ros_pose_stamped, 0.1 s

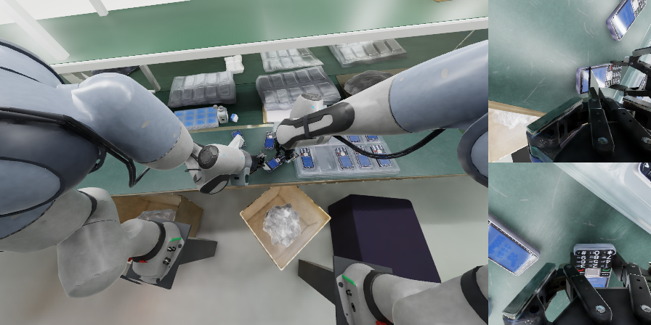R 467 -62 17, -15 15 -98, -70 -72 0, 50. L 382 25 75, 41 -40 -82, 60 -56 58, 3. Camera 57 -7 714, 45 16 -88, 19 -98 -8
right_pose: {position: {x: 0.4666, y: -0.0618, z: 0.0168}, orientation: {x: -0.922, y: 0.373, z: 0.099, w: 0.040}}
right_gripper: {position: 0.0502}
left_pose: {position: {x: 0.3820, y: 0.0249, z: 0.0750}, orientation: {x: 0.876, y: 0.377, z: 0.116, w: 0.278}}
left_gripper: {position: 0.0031}

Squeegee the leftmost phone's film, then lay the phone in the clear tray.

right_pose: {position: {x: 0.4700, y: -0.0654, z: 0.0167}, orientation: {x: -0.922, y: 0.374, z: 0.097, w: 0.038}}
right_gripper: {position: 0.0093}
left_pose: {position: {x: 0.3505, y: 0.0558, z: 0.0651}, orientation: {x: 0.886, y: 0.381, z: 0.104, w: 0.243}}
left_gripper: {position: 0.0000}
